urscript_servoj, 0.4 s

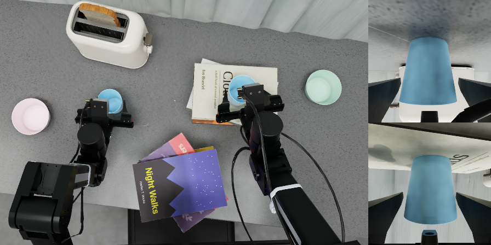R joints 9 102 47 27 1 0, 471 -179 193, 85 13 -51, -16 99 0, 84. L joints -6 132 43 61 0 0, 464 202 57, 86 -10 -50, 11 99 -1, 84. Camera 310 -9 961, 10 -2 -99, -1 -100 2
servoj([0.1613, 1.7856, 0.8229, 0.4757, 0.0088, -0.0063]) # right
rq_move(0) # right
servoj([-0.1123, 2.2989, 0.7471, 1.0678, -0.0013, -0.0041]) # left
rq_move(0) # left

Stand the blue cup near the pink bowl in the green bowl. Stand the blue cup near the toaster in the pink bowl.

servoj([0.1625, 1.7880, 0.8212, 0.4724, 0.0113, -0.0053]) # right
servoj([-0.1102, 2.3039, 0.7502, 1.0653, -0.0009, -0.0042]) # left
